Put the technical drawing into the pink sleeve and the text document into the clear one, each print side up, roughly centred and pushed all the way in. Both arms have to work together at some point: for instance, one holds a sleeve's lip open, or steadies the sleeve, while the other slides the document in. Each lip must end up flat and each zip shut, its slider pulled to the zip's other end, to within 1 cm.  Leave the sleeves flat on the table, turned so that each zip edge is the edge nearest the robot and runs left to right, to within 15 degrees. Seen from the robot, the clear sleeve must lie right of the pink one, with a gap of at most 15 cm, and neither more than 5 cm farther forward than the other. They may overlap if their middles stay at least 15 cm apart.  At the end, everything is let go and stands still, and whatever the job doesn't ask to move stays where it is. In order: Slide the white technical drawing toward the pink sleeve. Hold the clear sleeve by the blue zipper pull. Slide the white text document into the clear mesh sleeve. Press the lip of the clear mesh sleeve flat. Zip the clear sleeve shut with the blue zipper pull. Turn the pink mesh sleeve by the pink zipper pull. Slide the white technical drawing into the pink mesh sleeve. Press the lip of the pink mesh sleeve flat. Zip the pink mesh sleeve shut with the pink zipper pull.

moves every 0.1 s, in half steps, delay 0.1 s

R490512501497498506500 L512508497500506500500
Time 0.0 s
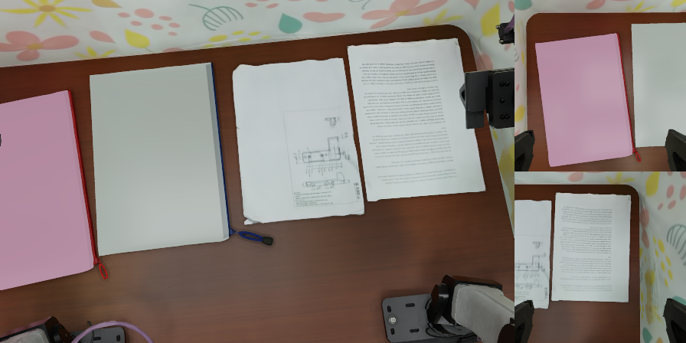C575 R576679329495588547599499512090 L401681309497589545599498510089

R480524502493498511500 L523516495500514498500
R461546506485494523500 L543530491502526498494
R445558510482492532500 L559534491508538497494
R444552512484492532500 L557524496510536497500
R438554511484492536500 L558522501514538498500
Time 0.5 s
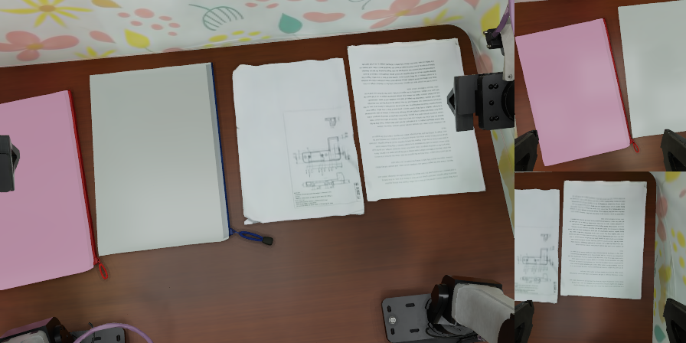C575 R571688329486592538599510514090 L408688305505591541600496496084

R436552513486492539500 L562524505514542498500
R440546511488492535500 L556524504512538497500
R436552513484492538500 L560524505513540495492
R434554515483492540500 L564526505515542496492
R438546513486492537500 L560524503513538495500
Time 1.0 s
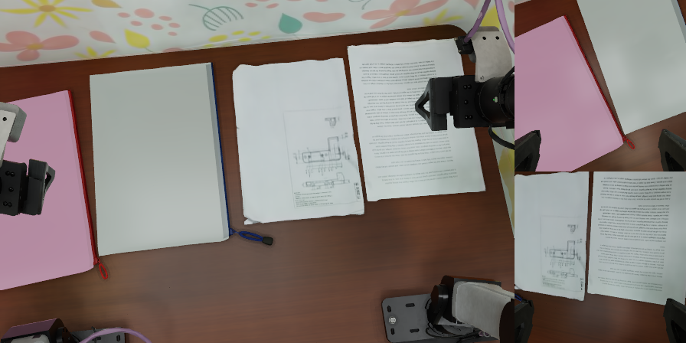C575 R564698330469591528595527515090 L417695303515590541597495476078

R436552511484492538500 L562524503515538494500
R434550513485492541500 L564524503515540494500
R440544511486492537500 L558524503515536494500
R438550511484492538500 L562524503513538493492
R436550513483492542500 L566526503515540494492
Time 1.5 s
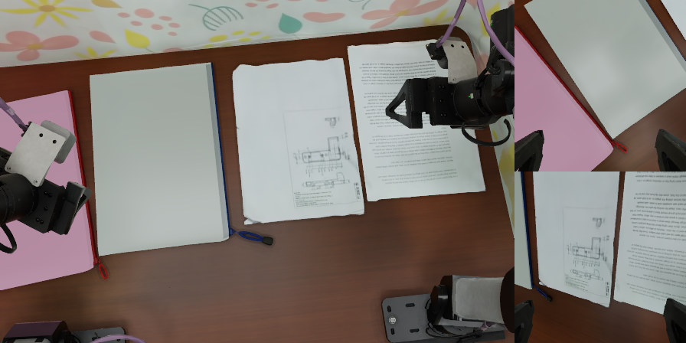C575 R554712333450585515587548514090 L429704301527589537588493453073

R441546509484492538500 L562522503513538493500
R438550511481492540500 L562524501513540491500
R436550511483492542500 L566524503515540492500
R443544510484494538500 L562524501513538491500
R441548507481492540500 L566526499513540491492
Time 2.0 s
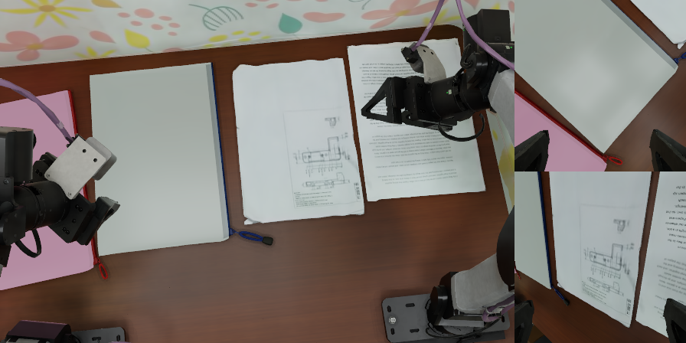C575 R546725336434575503575566511090 L441712299537588530573493432069

R439548509481492542500 L568528502513540491492
R445542508483492540500 L564526503511536491495
R451532507488494535500 L568532502509540491500
R459518507492494531500 L572534502511542489500
R465504506495494526500 L564526501511536489500
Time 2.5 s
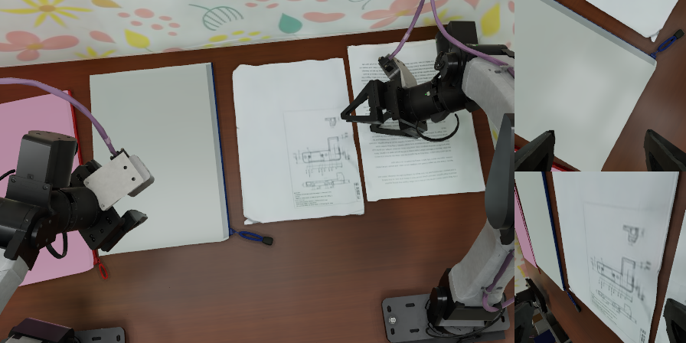C575 R538736337422563494562578505090 L452719297545586523555493417061

R473498503496496520500 L567528497509538489492
R481488504500498516500 L572528500512542487492
R485482504503498512500 L564526499509538489500
R488484503501498512500 L567532495509540489500
R488484501499498510500 L573530496510542487500
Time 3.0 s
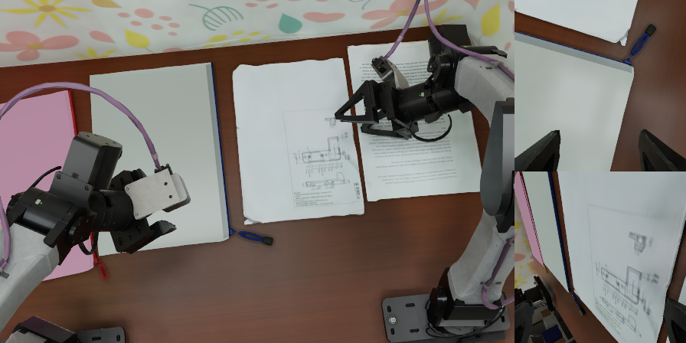C575 R537737338420559493559581504090 L463727296551585513535493407053

R488484501499498510500 L567526495509536489500
R490488499499498508500 L569530494507538489492
R492492497497498506500 L573532494510542487492
R497498494 L565526495508538487500
R498500496 L569528494508540487500
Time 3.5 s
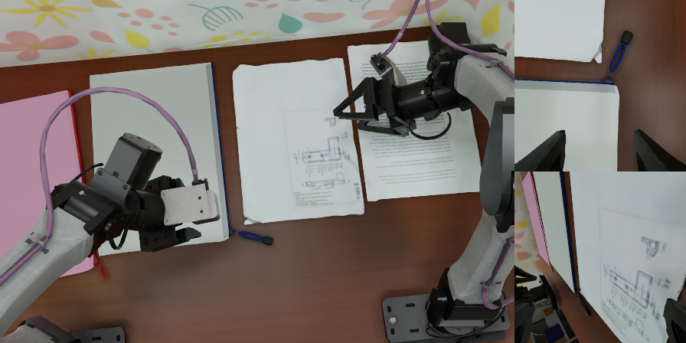C575 R535735338417556493555583506090 L473735293554584502514494401045

L571520496510540485500
L571518498510538485500
L566512501508534485493
L558504505508528485493
L554502504508526485500
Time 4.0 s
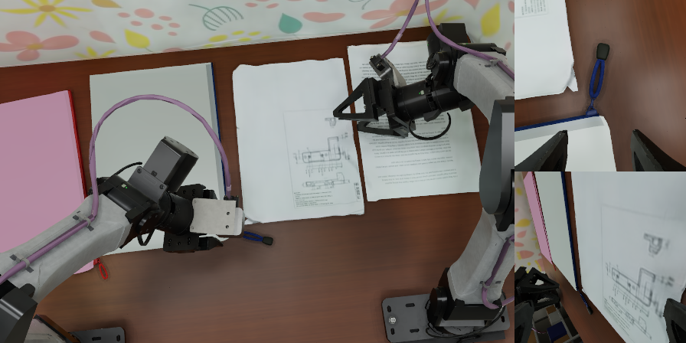C575 R535735338417555492555583504090 L484743291554583491491495401039

L546502501506522487500
L540500501503520488500
L536498500503518488500
L530494501503514488500
L528494499501512490500
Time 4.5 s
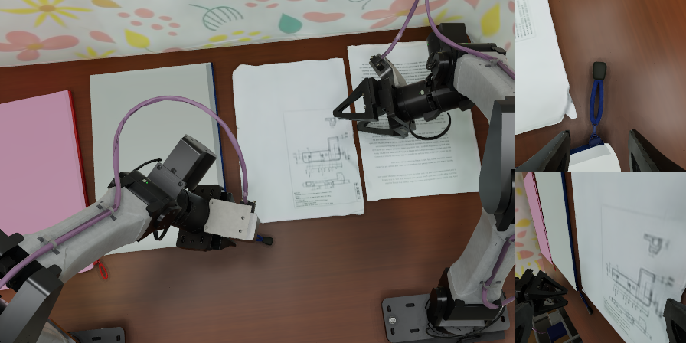C575 R535735338417555492555583504090 L488745291555583487481497402039

L530496497501512490500
L532498498501514490500
L528498497499512490500
L524494499499510490500
L520490500499506490500
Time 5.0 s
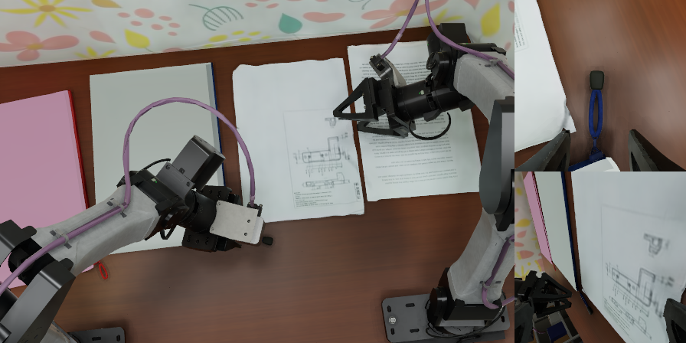C575 R535735338417555492555583504090 L491747291555582485477498403039

L518490500501506492500
L518490500499506492500
L516490500499506492500
L514492500499504492500
L508496497
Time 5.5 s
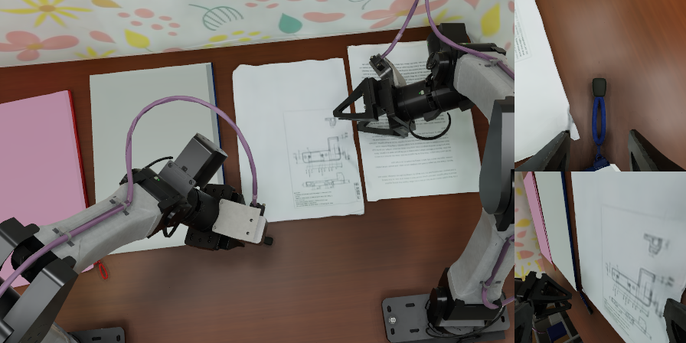C575 R535735338417555492555583504090 L492746291557581484475499403039

L504498498
hold
hold
hold
hold
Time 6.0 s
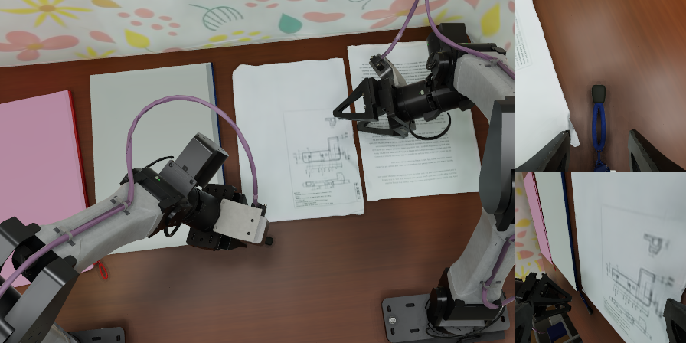C575 R535735338417555492555583504090 L493745291558580483474499403039

R500508500 L498508500500500502492
R498514500 L498514502500500502492
R496526500 L498524502500500502487
R496532498 L496530502502500502491
R497530494 L496524502502500500495
R499528492 L494526499
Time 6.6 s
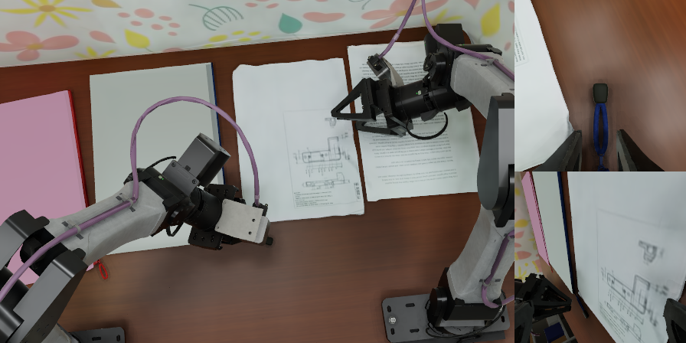C575 R535738339417555492555583506090 L494748291558580483474499404023

R499526492 L492526497
R501524492 L492526495
R501526490 L491524495
R501526490 L491522495
R501524490 L491522495
